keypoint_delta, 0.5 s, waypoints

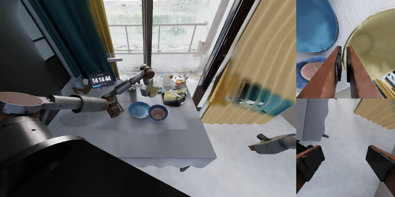R 617 599 214, 12 95 28, 95 -19 25, 72. L -3 608 661, 9 98 16, 41 -19 89, 7. Base. Head 23 45. Camera 766, -1 71 71, 100 1 0

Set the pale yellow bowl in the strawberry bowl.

R500500500 L524476368520503459505499493 B500500500 E500500
